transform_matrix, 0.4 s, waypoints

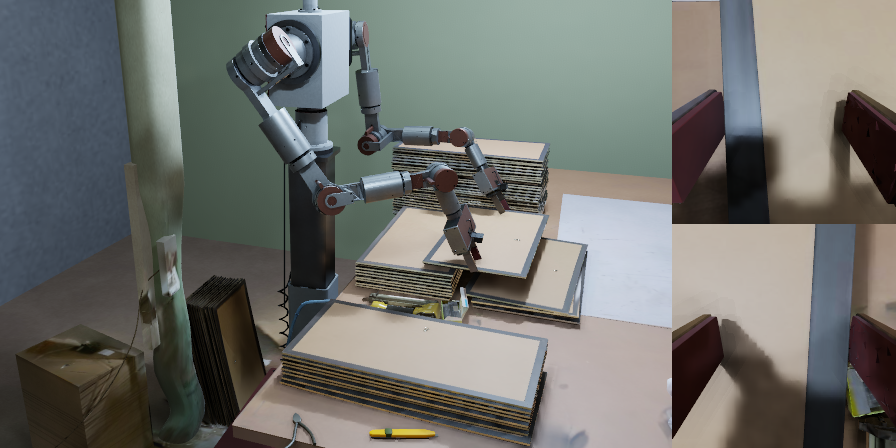R 542 -117 135, 41 12 -90, -5 -99 -15, 60. L 593 405 134, 54 -24 -81, -21 -97 15, 59. Base. Camera 676 -2000 925, -27 90 -34, 96 29 0
right matrix: 0.911 -0.047 0.409 0.542 -0.104 -0.987 0.119 -0.117 0.398 -0.151 -0.905 0.135; gripper: 0.060
left matrix: 0.814 -0.211 0.541 0.593 -0.091 -0.966 -0.240 0.405 0.574 0.147 -0.806 0.134; gripper: 0.059
base: 0.000 0.000 0.000

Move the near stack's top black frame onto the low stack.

right matrix: 0.908 -0.066 0.413 0.662 -0.121 -0.987 0.108 -0.134 0.400 -0.148 -0.904 0.123; gripper: 0.055
left matrix: 0.812 -0.227 0.537 0.726 -0.104 -0.963 -0.250 0.386 0.574 0.147 -0.806 0.121; gripper: 0.056
base: 0.000 0.000 -0.001
